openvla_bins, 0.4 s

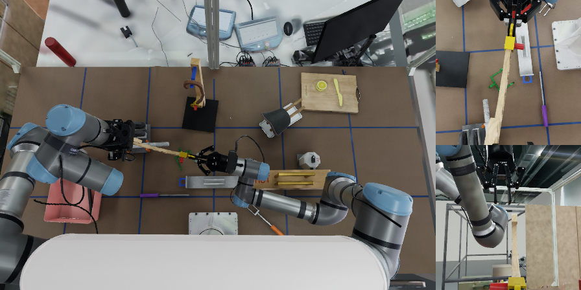R -106 49 1066, -97 -21 -9, 19 -96 23, 7. L -316 -2 912, 17 20 97, -6 98 -19, 33. Camera 1460, 0 -23 -97

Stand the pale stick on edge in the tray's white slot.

128 129 127 128 126 126 0 130 125 131 127 127 132 118
